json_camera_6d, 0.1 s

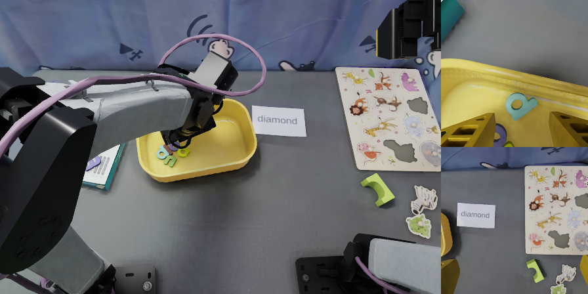R 280 -139 428, -5 -3 100, 100 -2 5, 94. L -85 -48 665, -23 2 97, 89 -39 22, 43. Camera 625, 3 -44 -90
{"right": {"position": [0.280, -0.139, 0.428], "rotation": [-0.017, -0.999, -0.034, 0.999, -0.019, 0.049], "gripper": 0.094}, "left": {"position": [-0.085, -0.048, 0.665], "rotation": [-0.381, -0.922, -0.072, 0.895, -0.388, 0.222], "gripper": 0.043}}

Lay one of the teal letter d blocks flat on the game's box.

{"right": {"position": [0.280, -0.139, 0.428], "rotation": [-0.017, -0.999, -0.033, 0.999, -0.019, 0.048], "gripper": 0.094}, "left": {"position": [-0.086, -0.041, 0.684], "rotation": [-0.365, -0.929, -0.070, 0.903, -0.371, 0.218], "gripper": 0.044}}
